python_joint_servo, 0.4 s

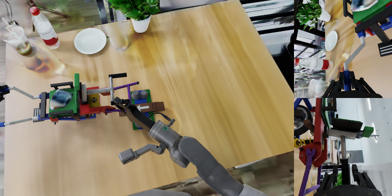R joints 17 20 -55 -95 -65 -4 -4, 412 145 206, 53 85 0, 0 0 100, 30. L joints -75 84 114 -53 -33 -62 -26, 434 539 187, 67 -56 -48, -68 -20 -71, 13. Camera 123 25 878, 43 4 -90, 10 -100 0
right.servo_j([0.290, 0.357, -0.966, -1.650, -1.132, -0.078, -0.062])
right.gripper.move(0.030)
left.servo_j([-1.309, 1.472, 1.986, -0.928, -0.579, -1.080, -0.458])
left.gripper.move(0.013)

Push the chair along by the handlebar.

right.servo_j([0.272, 0.389, -0.960, -1.681, -1.128, -0.078, -0.068])
right.gripper.move(0.032)
left.gripper.move(0.000)
